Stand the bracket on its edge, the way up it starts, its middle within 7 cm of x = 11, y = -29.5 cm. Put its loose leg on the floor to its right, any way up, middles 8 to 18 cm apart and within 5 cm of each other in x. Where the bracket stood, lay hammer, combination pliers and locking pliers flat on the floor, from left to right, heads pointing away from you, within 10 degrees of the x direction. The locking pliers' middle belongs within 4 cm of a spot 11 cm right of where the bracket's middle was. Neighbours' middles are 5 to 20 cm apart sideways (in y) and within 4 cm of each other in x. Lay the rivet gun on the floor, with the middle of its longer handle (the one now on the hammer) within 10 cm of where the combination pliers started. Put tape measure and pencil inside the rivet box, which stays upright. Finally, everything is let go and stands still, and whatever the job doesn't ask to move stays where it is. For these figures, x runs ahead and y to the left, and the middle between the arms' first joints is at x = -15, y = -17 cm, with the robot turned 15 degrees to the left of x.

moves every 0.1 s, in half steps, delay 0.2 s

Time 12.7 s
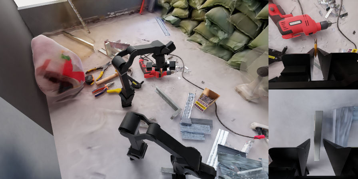C552 R551696275500600499493499400036 L555675420526595516597474495005

L621496442478462479495
L621498442479466481495
L621500444480470486495
L623496445480474486495
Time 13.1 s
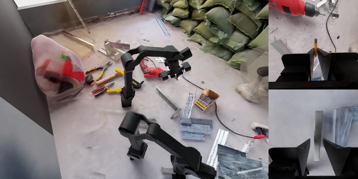C552 R551696275500600499493499400036 L582675407536592511588462529005

L622496447478472485495
L622496447478470485495
L622496447479472488495
L622496447478474489495
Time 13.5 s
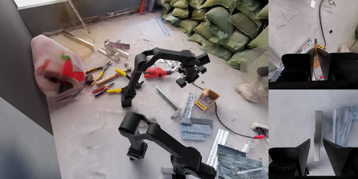C552 R551696275500600499493499400036 L607675396543590507576460551005

L607494452482478486495
L593496459485484483495
L564496474490490487495
L541498484494494493495
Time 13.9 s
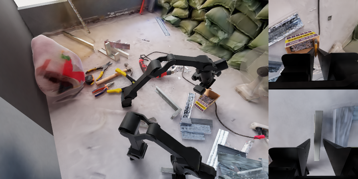C552 R551696275500600499493499400036 L627676387550586504564460565005

L517500494
L507500498
hold
hold
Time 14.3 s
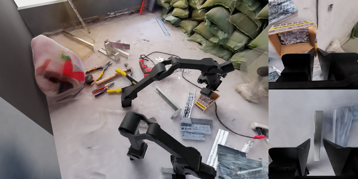C552 R551696275500600499493499400036 L631675385552586504562459567005

hold
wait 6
L499514502500500504495
L499526504500500506495
L499550504500500506495
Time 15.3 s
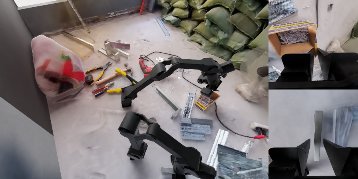C552 R551696275500600499493499400036 L631677386551586504563460567005

L501566503500500506495
L503566499
L501554498
L500538500
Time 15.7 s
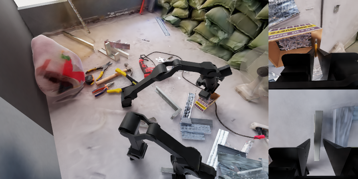C552 R551696275500600499493499400036 L631688387547588504564463567005

L499528502
L500514500500500500514
L500504500500500500512
L498500499500500500511
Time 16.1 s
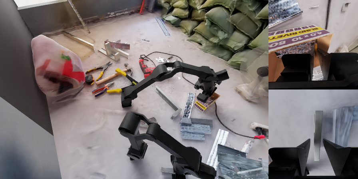C552 R551696275500600499493499400036 L631693386548588504564463567013

hold
hold
hold
hold
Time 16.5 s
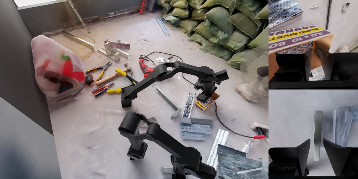C552 R551696275500600499493499400036 L631693386548588504564463567017

hold
R500486500 L500490500
R498472499 L502476501
R502438501 L497440503
R500416504 L492414503501500498500
R510418519500502500500 L460420510504504500500
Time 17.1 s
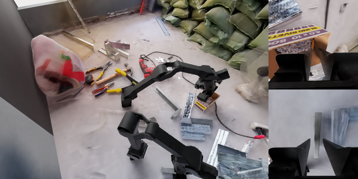C552 R551688275500600499493499400036 L630685386547588504564463567017

R517436534502506501500 L433440519509508504500
R533464563502510501500 L400476530514514508500
R542484585502514501500 L379498534519518507500
R541494610502522501506 L371506538522522509500
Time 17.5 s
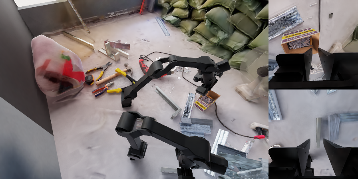C552 R556677284500600499489499401036 L615675390545589506570460560017

R537492624502532501506 L369506539524522509500
R514492634502540501500 L369504539526526510500
R494494635502548501500 L369506539525528512500
R484494635502550501500 L369504539527526513500
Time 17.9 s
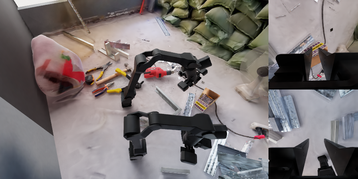C552 R561676309500600499466499406042 L589675398541590512581457540017

R484494635502548501500 L369504539526524515500
R492494636502544501500 L370504541526526517500
R497494634501538503500 L369506543524526520500
R503492634502532501500 L371504550527530525500
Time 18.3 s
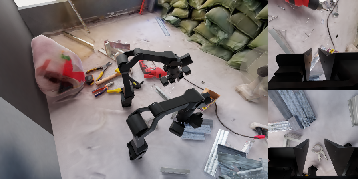C552 R559675333500600499440500420042 L565675404536591520590461520017

R503494634502528501500 L373502555530532529500
R508498634502526501500 L381502563530540538500
R508504634501524503500 L387504570528544543500
R507530608502518501500 L394502579520542547500
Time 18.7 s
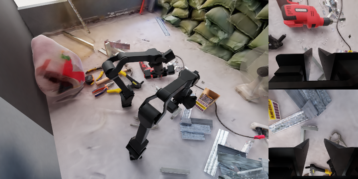C552 R560674361500600500426500433042 L540675415523593529597478492017

R507552582502514501500 L399502583516538547500
R505552543499506502500 L392500578507538548500
R503540519 L382500572503536548500
R501520503 L373502555493536546540
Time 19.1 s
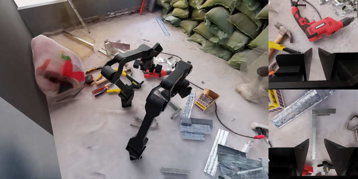C552 R561682378500600500419500441042 L516676432500594534590514460017

R500508500 L368502545489536545540
L365500527482534540540
L359502514476534540532
L360502497470534533519
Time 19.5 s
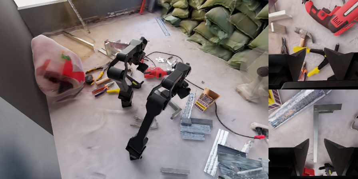C552 R561684378500600499419499441042 L493676440483595528573531439066

L361500488467536530500
L363500483465534523500
L363500483465530518500
L360500484467524513500
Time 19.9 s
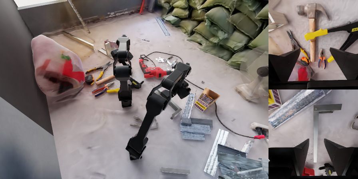C552 R561684378500600499419499441042 L462677437469595510547524415086

L361498486469522507500
L363502487471518502500
L365508488474518501500
L388532489481512499500
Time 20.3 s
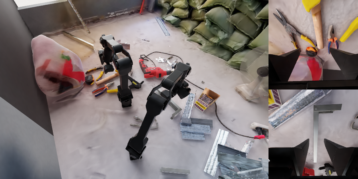C552 R561684378500600499419499441042 L435677434468594495534506406086

L411552491487506499500
L448548495494502500500
L474534496
L492516499
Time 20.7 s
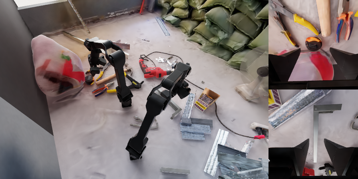C552 R561684378500600499419499441042 L420685432468594489530499404086

L498508499
hold
hold
hold
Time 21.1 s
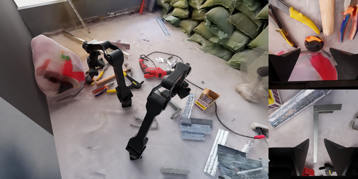C552 R561684378500600499419499441042 L419687432468594489530499405086

hold
R499510502 L494512500
R501518503 L489526500
R499534504 L486538497
R501544503 L484544496
R502544501 L486538499
R502534501 L488530497
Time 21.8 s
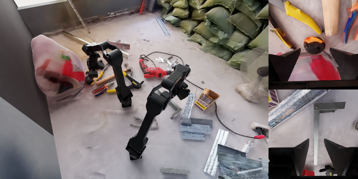C552 R561691378500600499419499441042 L416695431468594489530498404086

R499526502 L491526496
R499522502 L492524499
R500512500501500498460 L496514499500500500460
R500504500501500498460 L498504499500498500460
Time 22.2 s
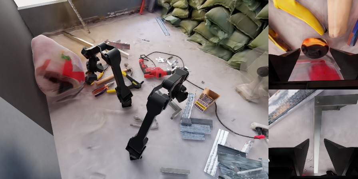C552 R561696378500600499419499441042 L415700431468594489530499405086

R502500501501500498474 L500500500500498500460
R500500500500500500488 L500500500500500500460
R500500500500500500488 L500500500500500500460
R502498501500500500488
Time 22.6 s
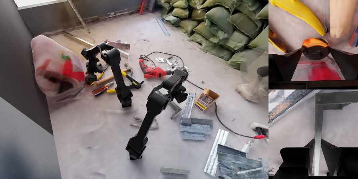C552 R561696379500600500419500441013 L414700431468594489530499405077

R500486500 L503494510
R498472499 L507488516
R500442500 L512476530504502501490
R499420497 L514464542506502502490
R499430497 L518446535506500502490
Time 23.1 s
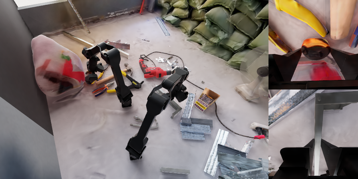C552 R561689379500600500419500441013 L416698435468594489529499404077

R498452499 L524434527
R500480500 L525428514504500501490
R500494500 L526426510
L519446505
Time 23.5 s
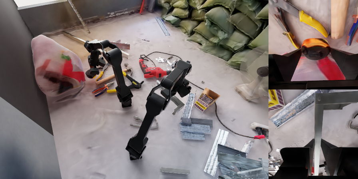C552 R561680378500600500419500441013 L420687440468594491529501404077

L509464504502500501490
L504484501
L499492502
hold
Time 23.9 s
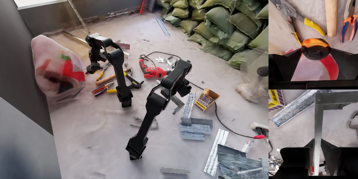C552 R561680379500600500419500441013 L423679440467594492529502404077

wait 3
R501500487 L513498501504498501490
R501498477500498500490 L525496503506498500490
R501498449500492500490 L562494507509496499490
R500498423500486500490 L588490511513492499490
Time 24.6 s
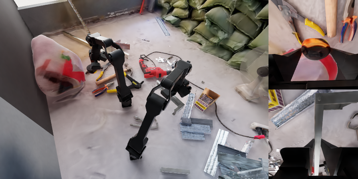C552 R561680376500600499419499441013 L425679441467594494530504405077

R500500395498478499490 L615488513521486495490
R502500380498472499490 L628488514526484493490
R500500373498464499490 L636488515528478489490
R501498371499458497490 L639490514529476486490
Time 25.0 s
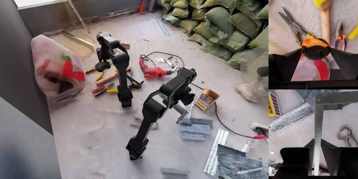C552 R561680357500600499428499430013 L446676443468595503538516409077

R501500371499454497490 L637490513532466478490
R500502373498450499490 L639492514532460472490
R499504375498450499490 L636496508528458466490
R502504379498452499490 L633498505525460463490
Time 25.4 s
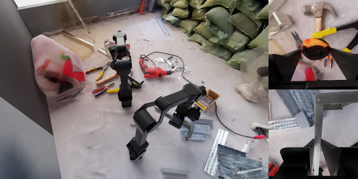C552 R562679331500600499453499412013 L473674446477596518560528425077

R500514401498464499490 L633500494518460460490
R499520425500474500490 L635500484512460459490
R500546455500486500490 L635500467504458457490
R503570471 L633500456500458455490
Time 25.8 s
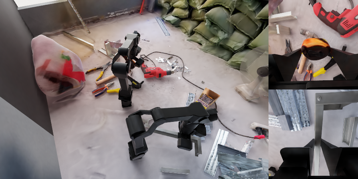C552 R562683309500600499479499402013 L504673445496596527587517453077

R500566489 L627500440492458456490
R501550496 L619502431484456457490
R502532501 L609500420479458460490
R501524498 L601500413476460463490
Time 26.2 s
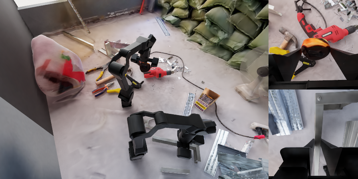C552 R562694307500600499480499402013 L528674433515596524598489482077

R500512500500500500524 L596500415468456466490
R498506499500500500524 L594500419463450468490
R500500500500500500522 L605498423461452474490
L615498427461458478490
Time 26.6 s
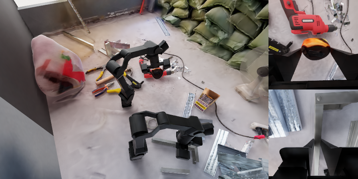C552 R562696307500600499480499402036 L545674419529595514594470514077

L623498432463464485490
L624498437463468490490
L624498441468472494490
L625498444472476495490
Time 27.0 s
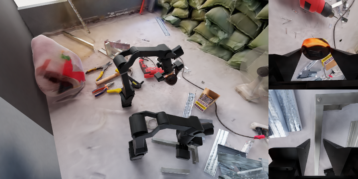C552 R562696307500600499480499402036 L569674405536593500582468547077

L626496446471476497490
L626496446471474497490
L627494449472474500490
L626496448474476501490
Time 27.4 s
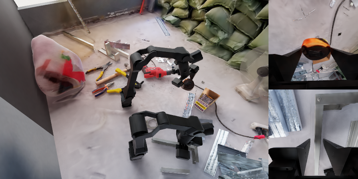C552 R562696307500600499480499402036 L594674395539592490571477566077

L612494456477480499490
L598496459482484497490
L567496471489490496490
L544496481493494495490
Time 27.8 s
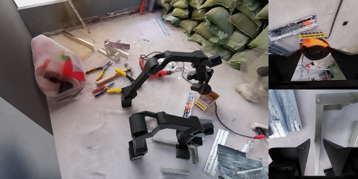C552 R562696307500600499480499402036 L617675386541590482560488579076

L518498492
L506498500
hold
hold
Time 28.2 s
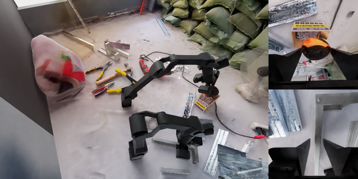C552 R562696307500600499480499402036 L623675383543589481558489581076

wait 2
L501510496501500503490
L504520495500500506490
L504528495
L503534497
L503538499
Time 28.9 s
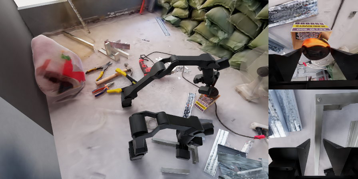C552 R562696307500600499480499402036 L623679383540590481559491581076

L502538501499498502490
L500534500
L502532501
L502526501
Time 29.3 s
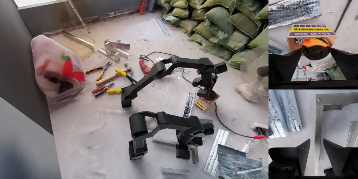C552 R562696307500600499480499402036 L623686383539590481558492581076

L502520501
L500510500500500500514
L499504497500502500508
L498500499500500500508
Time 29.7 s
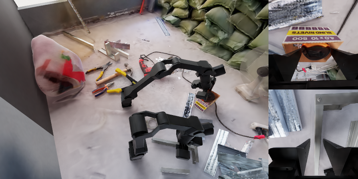C552 R562696307500600499480499402036 L623690383540590481558492581080

hold
hold
L500504500
hold
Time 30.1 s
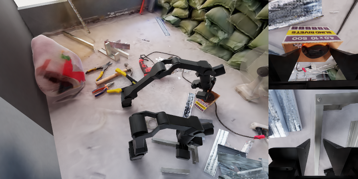C552 R562696307501600499480499402036 L624689383540590481558492581085

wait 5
R500488500 L500486500
R500476500 L500474500
R500446500 L496440500501500496500
R497424501 L490414503
R496420511 L461420511505504498500
R490430520 L432440521508508501500
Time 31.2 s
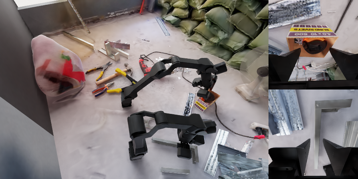C552 R562687307500600499481499402036 L623679383541589481558491581085

R483462543500498500534 L398478531512516503500
R477488560502498501534 L378500536516520502500
R459504583502494501520 L369510539519522501500
R444506598502494501500 L370510537521524502500
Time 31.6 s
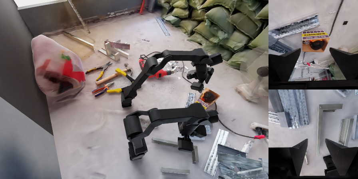C552 R558678317500600499483499401071 L601672389538591484567485573085

R423506599500490500500 L369508539521526502500
R407504588500488500500 L368508541523528502500
R390506560500488500500 L368508541522528504500
R380510543501490503500 L369510543522526504500
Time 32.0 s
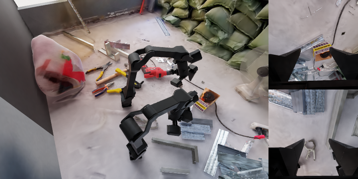C552 R542679335501600500491500400070 L575672396535593490579476556085

R391518522501494503500 L371508548524528505500
R404522510500494500500 L372508553526530506500
R435546500 L378508566530540512500
R459566501 L384508577531546514500
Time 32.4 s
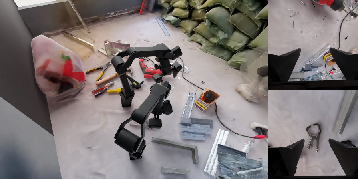C552 R523682339500600500495500400070 L552673405531595497588472538085

R485558500 L394510590529546518500
R493538502 L404510598527544519500
R500518500 L399510594522542520500
R500506500 L389508585518542520500
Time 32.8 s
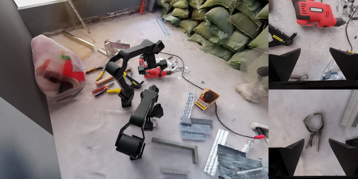C552 R518692339501600499496499400070 L530675422522597506597478504085

L379508568514542520462
L376510559509540521462
L370510541505540521477
L364510528503540520500
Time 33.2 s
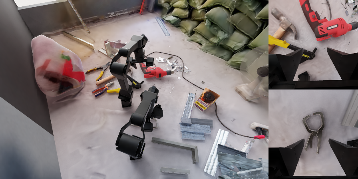C552 R518693340501600500496500400070 L507676436513599510596490473048

L361508510499538519505
L361508497496536516500
L364508479495536513500
L368508465493536512500
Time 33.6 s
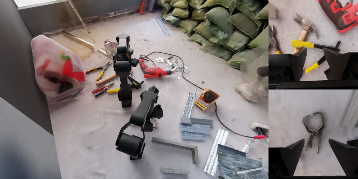C552 R518693340501600500496500400070 L476678439504600507584501446047

L381510436492532510500
L392512415491530507500
L414516402492526503500
L430516399493522502500
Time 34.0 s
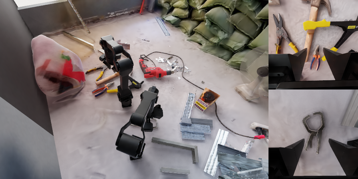C552 R518693340501600500496500400070 L454680425501600502571501429047

L455540422494514500500
L471564448496508500500
L488560476
L495542491
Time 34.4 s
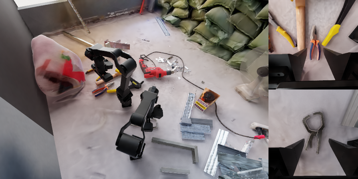C552 R518693340501600500496500400070 L446687412501600499564499423047

L497520501
L500508500
hold
hold
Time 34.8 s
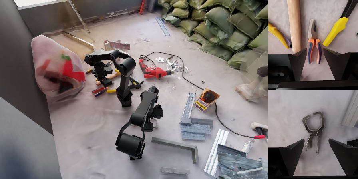C552 R518693340501600500496500400070 L445692411501600499563499423047

R500508500 L502510501
R498518499 L502520501
R497532501 L499534502
R497542501499502502500 L500544500
R499538502 L500540500
